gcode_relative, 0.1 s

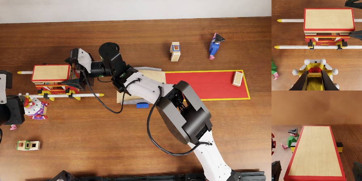R 385 262 180, 1 99 -11, 100 -1 -1, 86. L 251 354 274, 62 0 -79, 0 -100 0, 16. Camera 66 30 793, 36 -1 -93, -3 -100 0

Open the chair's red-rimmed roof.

T1 G91 G1 X-0.2 Y-0.3 Z0.2 A0.0 B0.0 C0.0 S85.2
T2 G91 G1 X0.0 Y0.0 Z0.0 A0.0 B0.0 C0.0 S0.0
